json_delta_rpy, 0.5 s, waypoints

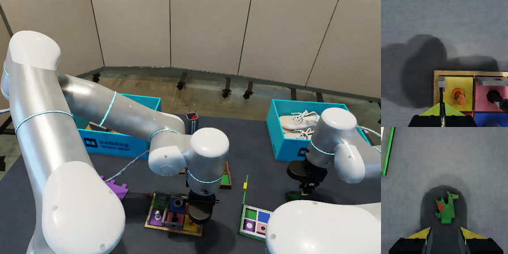R 661 -436 58, 1 -1 -100, 100 1 1, 32. L 501 -31 83, 0 0 -100, 7 100 0, 4. Camera 15 -3 911, 75 3 -66, 7 -100 4

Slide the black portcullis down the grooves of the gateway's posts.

{"right": {"position": {"x": 0.0, "y": 0.0, "z": 0.2}}, "left": {"position": {"x": -0.3, "y": -0.5, "z": -7.2}, "rotation": {"roll": 0.1, "pitch": 0.0, "yaw": 0.0}, "grip": 0.00}}
